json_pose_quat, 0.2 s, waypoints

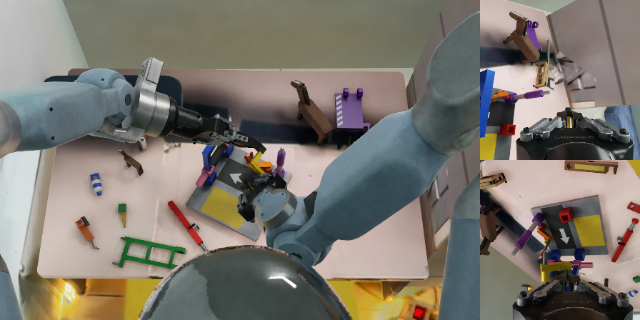R 449 -54 186, 62 18 -77, -56 78 -27, 7. L 508 -78 221, -11 -84 -53, -33 -47 82, 9. Camera 5 8 1215, 43 -5 -90, -11 -99 0
{"right": {"position": [0.449, -0.054, 0.186], "rotation": [0.341, -0.330, 0.880, -0.025], "gripper": 0.007}, "left": {"position": [0.508, -0.078, 0.221], "rotation": [0.485, 0.857, -0.172, 0.032], "gripper": 0.009}}

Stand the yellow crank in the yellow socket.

{"right": {"position": [0.441, -0.057, 0.196], "rotation": [0.341, -0.331, 0.879, -0.025], "gripper": 0.018}, "left": {"position": [0.509, -0.077, 0.220], "rotation": [0.484, 0.858, -0.171, 0.036], "gripper": 0.000}}
